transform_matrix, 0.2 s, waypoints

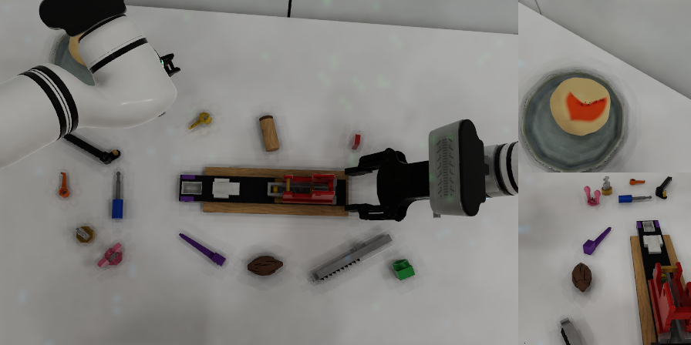R 327 -101 40, -2 71 -70, 100 2 0, 42. L 462 187 42, 23 12 -97, 46 -89 1, 28. Camera 159 19 910, 21 1 -98, 5 -100 0
right matrix: -0.016 1.000 -0.015 0.327 0.704 0.022 0.709 -0.101 0.710 0.001 -0.705 0.040; gripper: 0.042
left matrix: 0.854 0.464 0.233 0.462 0.450 -0.886 0.116 0.187 0.260 0.005 -0.966 0.042; gripper: 0.028

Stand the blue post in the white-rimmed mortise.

right matrix: -0.016 1.000 -0.016 0.327 0.703 0.022 0.711 -0.101 0.711 0.001 -0.703 0.040
left matrix: 0.855 0.465 0.231 0.462 0.451 -0.885 0.113 0.187 0.258 0.008 -0.966 0.036; gripper: 0.027
